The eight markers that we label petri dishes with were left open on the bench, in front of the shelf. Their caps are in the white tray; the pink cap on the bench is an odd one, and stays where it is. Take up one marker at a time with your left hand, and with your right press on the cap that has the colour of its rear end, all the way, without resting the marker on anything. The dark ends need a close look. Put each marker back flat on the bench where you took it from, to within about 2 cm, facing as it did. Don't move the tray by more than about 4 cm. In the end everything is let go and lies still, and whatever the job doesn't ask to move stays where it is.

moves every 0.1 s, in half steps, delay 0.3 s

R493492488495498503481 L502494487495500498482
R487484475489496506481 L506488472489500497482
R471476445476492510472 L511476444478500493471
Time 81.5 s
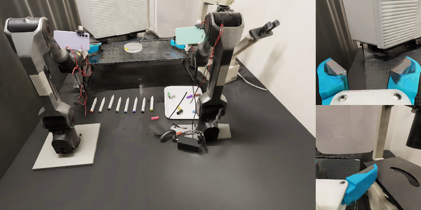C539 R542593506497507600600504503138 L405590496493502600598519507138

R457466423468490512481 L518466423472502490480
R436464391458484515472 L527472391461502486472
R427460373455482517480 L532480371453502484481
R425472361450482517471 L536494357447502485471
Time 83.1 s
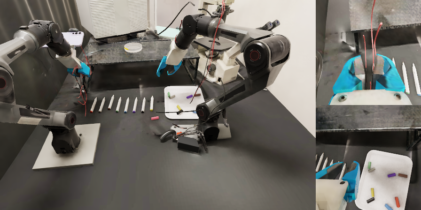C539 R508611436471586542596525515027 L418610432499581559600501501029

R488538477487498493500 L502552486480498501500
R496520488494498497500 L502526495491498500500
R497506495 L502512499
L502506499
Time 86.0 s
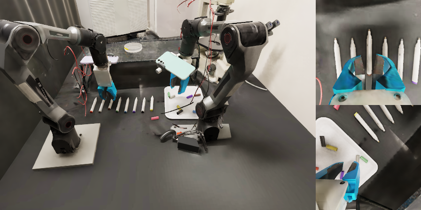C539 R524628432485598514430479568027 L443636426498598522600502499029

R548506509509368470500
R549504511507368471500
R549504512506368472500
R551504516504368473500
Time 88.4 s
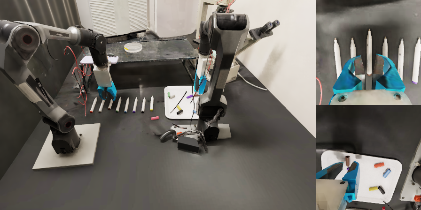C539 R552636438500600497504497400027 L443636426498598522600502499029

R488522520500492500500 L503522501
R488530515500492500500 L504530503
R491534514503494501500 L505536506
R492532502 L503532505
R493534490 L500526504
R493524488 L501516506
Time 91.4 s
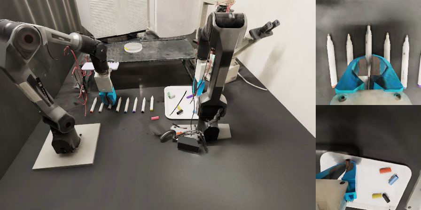C539 R551643441501600499508499400009 L443643425499597522600501499010

R464428474505530513491 L504448491498504496491
R430406466517558523491 L513420482497506490491
R395414463516592535491 L544424450497514477491
R375440451504612547491 L571442420495518464491
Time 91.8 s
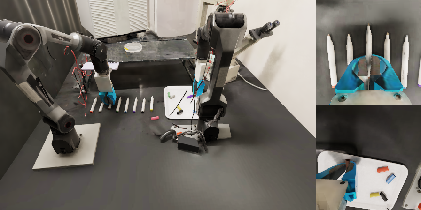C539 R550641438501600496508496400009 L443642424498598522600502499010

R375462446490622555491 L586466396492522455491
R376470450483624558491 L590480387492524450491
R379470455478622561491 L590486387492524450491
R382470460475620565491 L589484399495522451491
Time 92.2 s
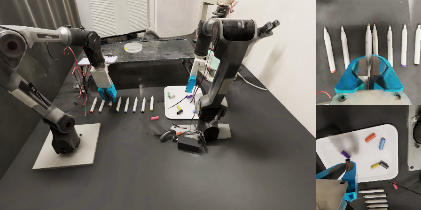C539 R535631431484599505462499408009 L449632416512597519599490492010

R379470464471618565491 L582484419498518458491
R376468466467614567491 L575482431501514463491
R414470486479578547491 L550482462503508476491
R455472505492544527491 L531482486504504487491
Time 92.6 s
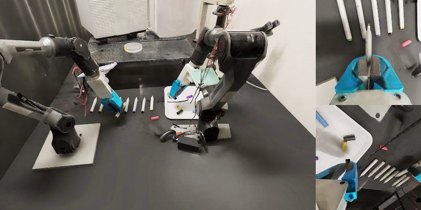C539 R516630420460591509418468453009 L462632396537592509592465481010

R483472520504518512491 L517484502505500493491
R494474523508508507491 L513484507505500493491
R495476521507506505491 L510486506503500494491
R494478519509504504491 L510488506
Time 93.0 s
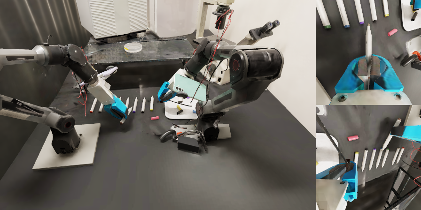C539 R504629414446583516416447493009 L468632389547588507586455478010

R496482518508502503491 L507490505
R497484515505502502491 L505490504
R498488510 L503492505
R499490507 L502494504
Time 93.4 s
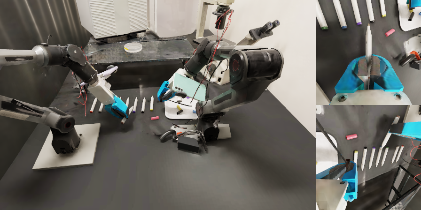C539 R503628415445582517416446494009 L469631389549587507585454476010

R499496503 L502496504
L501496502
hold
hold
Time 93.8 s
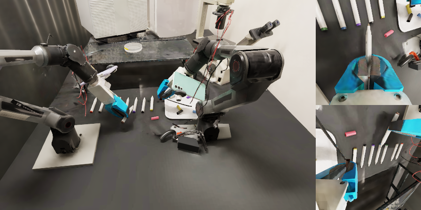C539 R503627417445581519417445494009 L470631389550586508585453477010

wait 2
R478492496499504503491 L506502490
R453484493496506505491 L512502480499500498491
R423478482488524515491 L518502475500502496491
R403478474479540525491 L518504475500502496491
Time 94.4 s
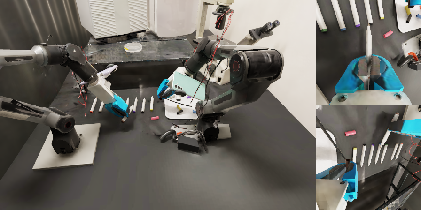C539 R503627417445581519417445494009 L470630389550586508585453476010

R425500460478544527491 L513508477
R453524450479540525491 L510510481499500498491
R480536454487524514491 L504510491
R489532465494512505491 L498510496
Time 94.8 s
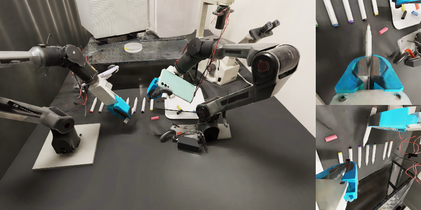C539 R490623412440578520422438507009 L473629386552585507583451475010

R493516483 L496510500
R499508498 L496508500
R502506504 L496510500
R504508503 L496510502
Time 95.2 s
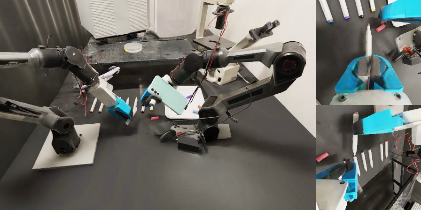C539 R485627405437575522429434523009 L474629384553584506583450475010

R505508504 L496508502
R506508503 L498504501
R505508502
R503504501
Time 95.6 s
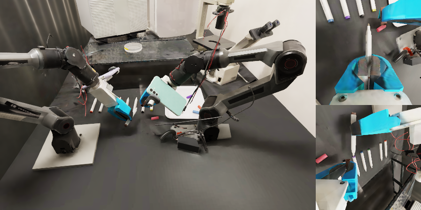C539 R484627405437574523430433524009 L474630384553584507583450475010

hold
hold
hold
hold
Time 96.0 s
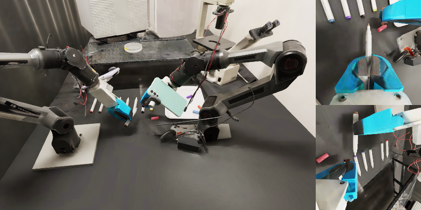C539 R485628405438575524429433523009 L474630384553585507583450475010

R488508511
R475516522502500499491
R466514522
R468518517502504499491
R478512509
R483502507 L504496500
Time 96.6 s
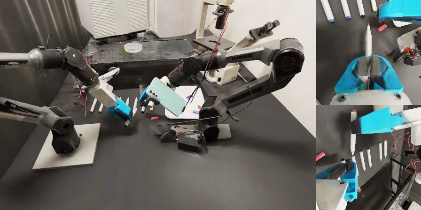C539 R483628407437574524429432520009 L474630384553585507583450475010

R492500502 L505496502
R497504499 L505496502
R499504498 L503496501
R499504498
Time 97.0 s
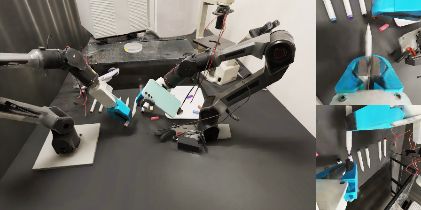C539 R480629409437573527430432520009 L473631384552585507584451475010

hold
hold
hold
hold
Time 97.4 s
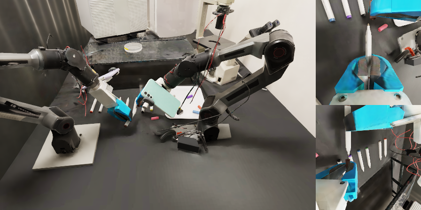C539 R480630408438573527429432521009 L473631384553585507583450475010

hold
R497500495497498499491
R495502487
R491500473494494501491
R488500459490494503491 L502498504
R486500451488492504491 L503498510
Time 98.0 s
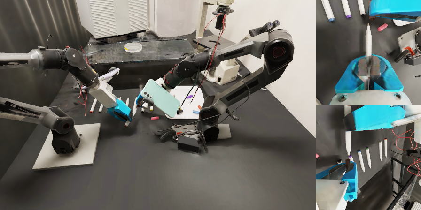C539 R480630408438574526429433522009 L473631383552585506583451475010

R484502443488492502491 L506496515505496497491
R485502445488494502491 L507494526507494496491
R487502446486494503491 L509492534511492494491
R492502459489496501491 L512486544512492493491
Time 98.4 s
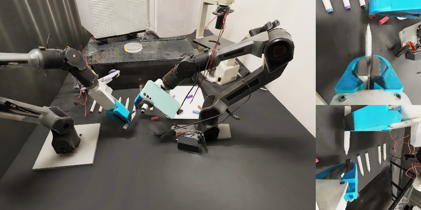C539 R478630404436574522429433521009 L472631379551586501583451475010

R507512478492498497491 L510490511504500495491
R519526488494500492491 L501498481496506500491
R522528491496498488491 L500500475494506501491
R522528491496500488491 L500500478494504501491
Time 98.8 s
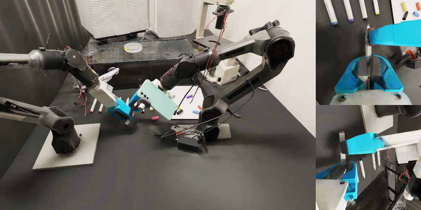C539 R473627398432571517433429522009 L473631386552585510584451476010

R523526492497500490491 L500500482496504500491
R521524493495502491491 L501500484
R518522495498500492491 L500500487
R517520498498500492491 L500500491
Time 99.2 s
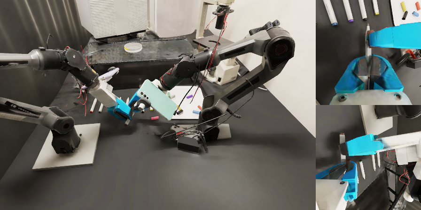C539 R473627397431571516432430522009 L473631386552585509584451475010

R515518499499500494491 L500500491
R512516498 L500500491
R513514500 L501500493
R512514501 L499500494
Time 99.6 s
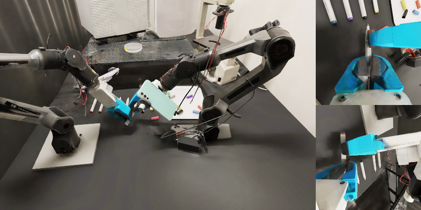C539 R473627396432571516432430522009 L473631385552585508583451475010

R512516501 L499500494
R512514501 L499500494
R512514501 L500500496
R512514501
R512516501
R512514501
R512514501
R511516499
R511508512502502495491
R510502524503504494491
R518502543507506492491
R525506552511508490491
R520502551512504493491 L499500523504494500491
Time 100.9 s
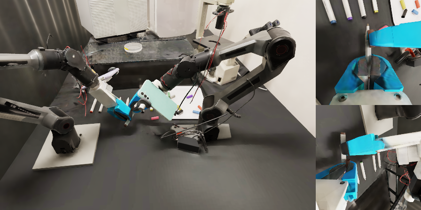C539 R473627397432571516432430523009 L473631384553585508583451475010

R518502547512504496491 L496502531507492501491
R514504536510502497491 L494504528505494502491
R501500524507500501491 L493506522504494503491
R474476518508500511491 L490512507
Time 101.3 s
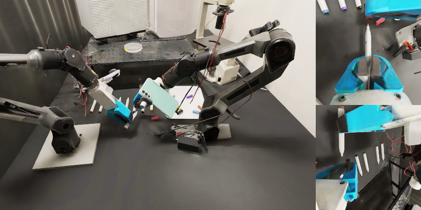C539 R478629405437574523430433524009 L474630380554584503582449474010

R458464515508500516491 L489514492
R454458515508500519491 L492512484494502505491
R449454515508500520491 L493510483495502503491
R449450515508498520491 L494510485495502503491
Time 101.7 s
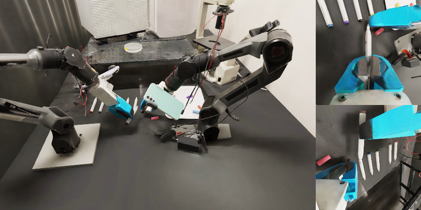C539 R485636406444580523424440524009 L475629386555583510582449474010

R452450516508498520491 L495508487
R452450516508498520491 L496506488
R453450518508500520491 L498504492
R454450520508500520491 L500502496
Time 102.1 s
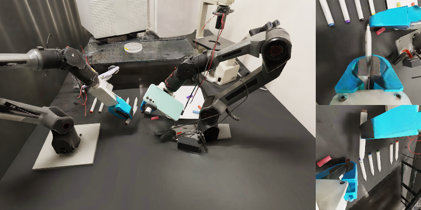C539 R485637406445580523424440524009 L474629385554584509583450474010

R459454517507500517491
R468462512507500512491
R480474508505500509491
R484480508504502507491
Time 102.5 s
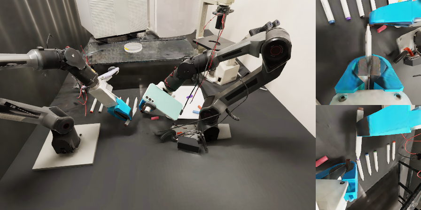C539 R482635406442578523426437523009 L474630384553584508583450475010

R486482507504500507491
R486482507503500505491
R488484507503500505491
R489484506
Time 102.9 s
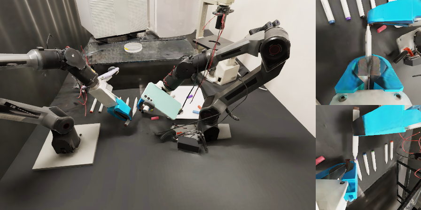C539 R481635407441577523426437523009 L474630384553584508583450475010

R489486506 L500502496
R491488505 L500502496
R491488505 L500502496
R493490504 L500502496
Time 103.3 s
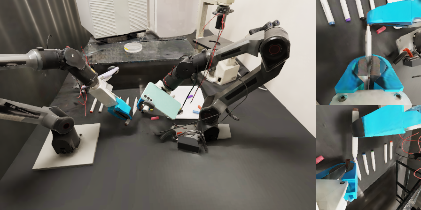C539 R481634407441577524426437523009 L474629385554584509583450475010

R493490504 L498502496
R493490504 L500502496
R493492504 L500502496
R495492503
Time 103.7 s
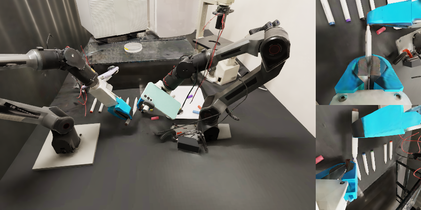C539 R481634407441577524426437522009 L474629385554584509583450475010

R495492503
R495492503 L498502496
R495494503
R496494502
R496496502
hold
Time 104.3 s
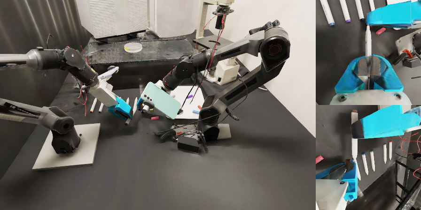C539 R481634407441577524426436522009 L474629385554584510583449475010

hold
hold
hold
hold
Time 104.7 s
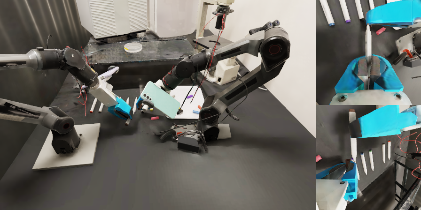C539 R480633407440576524427436522009 L474629385554584510583450474010

R504504498
R504504498
R504504498
R505500504 L501500502497500499491
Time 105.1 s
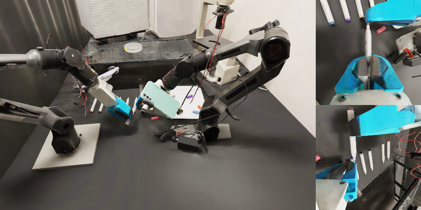C539 R480633407439576524427435522009 L474629385554584509583450474010

R506496511 L501500502494502501491
R506490511501500497491 L501500502492504502491
R505486509 L503498501490506503491
R508496498500500496491 L505492509494504501491
R530536480495498482491 L507484526499502498491
R542560473491498478491 L508482532
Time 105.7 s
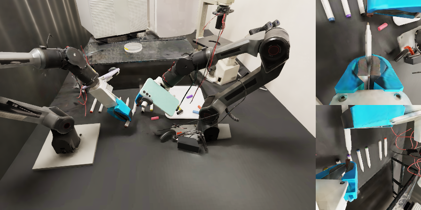C539 R477627411436572527431431521009 L473631382552585502583450475010

R543564475491498475491 L507484530507498496491
R545566474490498476491 L508486528507496496491
R545566474490498476491 L507488526507496496491
R546566476491496475491 L505488527508494498491
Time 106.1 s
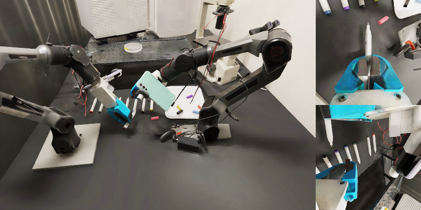C539 R474621413432567530435426520009 L473631381551586496582449475010

R544562477491496478491 L505490522506496499491
R537554480492498481491 L502492517504496500491
R526538484495498487491 L500496513
R514520493496500493491 L498500510
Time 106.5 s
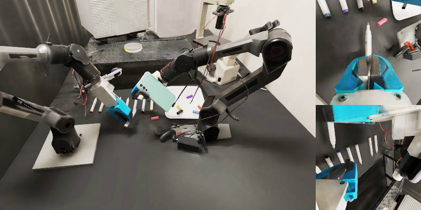C539 R475623412434570529433429521009 L474630382552585497582449475010

R504508498 L498502505
hold
hold
hold
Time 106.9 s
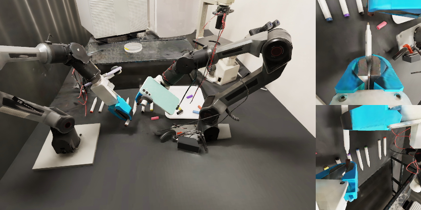C539 R479629410439575527428434522009 L474630384552585499583449475010

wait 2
R497502499
R497506499
R496506497
R495506496
R494502497499500503491
R494500497
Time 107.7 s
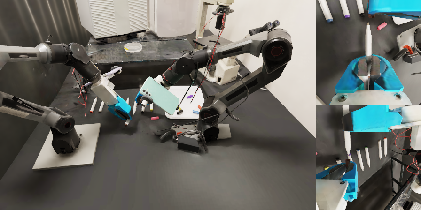C539 R479629409439575526428434522009 L474630384552585499583449475010

R495498498
hold
hold
hold
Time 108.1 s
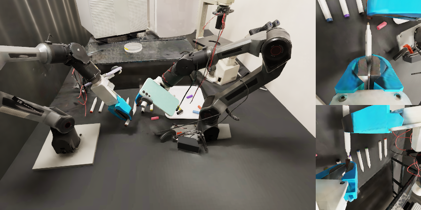C539 R479630409439575526428434522009 L474630384552585499583449475010

R496500493498498501491
R497502486
R492502472494496501491
R492506463491496500491
R491504457491494500491
R487504450488494502491
